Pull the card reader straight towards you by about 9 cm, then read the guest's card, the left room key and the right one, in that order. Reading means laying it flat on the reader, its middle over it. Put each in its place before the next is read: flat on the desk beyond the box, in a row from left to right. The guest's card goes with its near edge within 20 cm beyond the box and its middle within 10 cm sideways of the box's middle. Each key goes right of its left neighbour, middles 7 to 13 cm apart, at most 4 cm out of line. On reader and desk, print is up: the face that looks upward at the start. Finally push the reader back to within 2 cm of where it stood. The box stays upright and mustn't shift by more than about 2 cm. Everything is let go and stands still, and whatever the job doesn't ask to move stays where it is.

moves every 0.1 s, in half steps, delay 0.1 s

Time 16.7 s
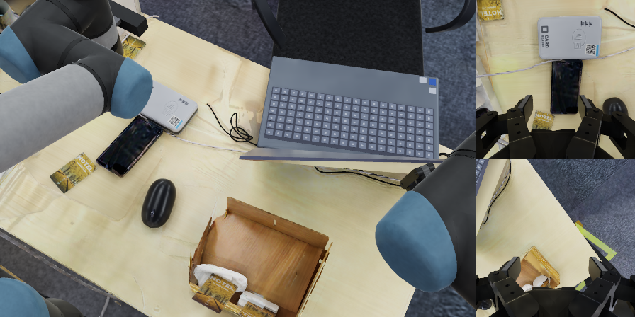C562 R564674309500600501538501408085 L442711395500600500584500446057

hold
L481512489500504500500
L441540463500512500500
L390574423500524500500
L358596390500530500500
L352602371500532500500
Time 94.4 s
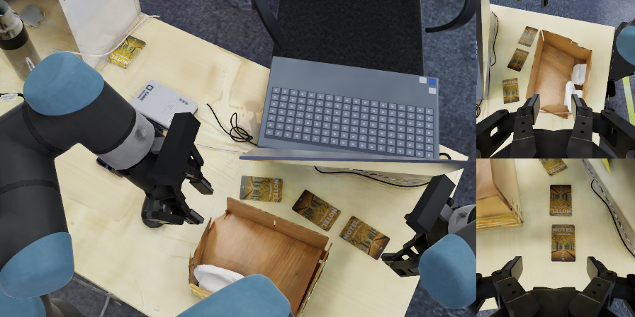C562 R569720325465590525559500581080 L486684326548586486472500404040

R503496501
R503496501
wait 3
L501504511499494503500
L504518543496478511500
L503540590495456521500
L495564637490434530500
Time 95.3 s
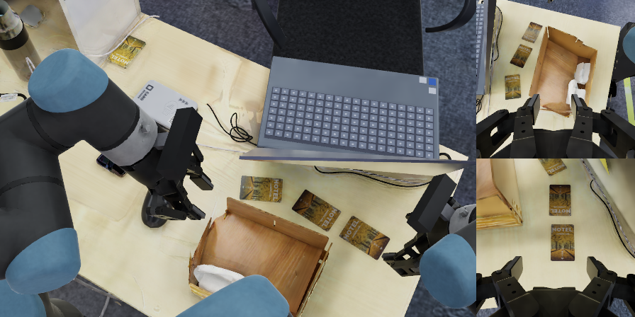C562 R569719325465590525559500581080 L487686331546588489480498402040

L476586671488418535500
L451606692486406538500
L425622699484402539500
L398632690486402538500
L382634667487410536500
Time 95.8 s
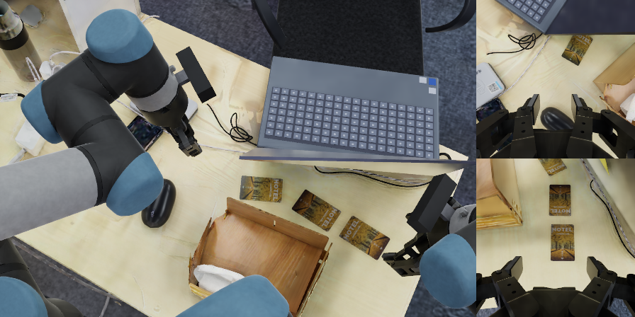C562 R569719325465590525559500581080 L477708370521598502547492412040

L379624634488422530500
L395602599489440523500
L429566560494462514500
L468528525499484507500
L492506506
